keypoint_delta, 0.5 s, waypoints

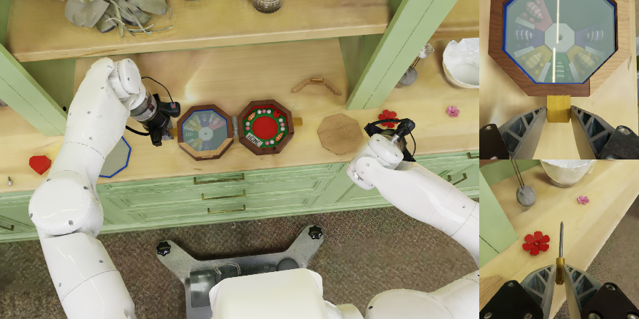R 421 954 408, 50 71 50, 70 0 -71, 10. L -201 998 449, 26 97 2, 10 -1 -99, 26. Camera 1233, 0 94 34, 100 0 0

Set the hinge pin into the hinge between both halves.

R329500443443500526438500554 L500500500497500526502500474
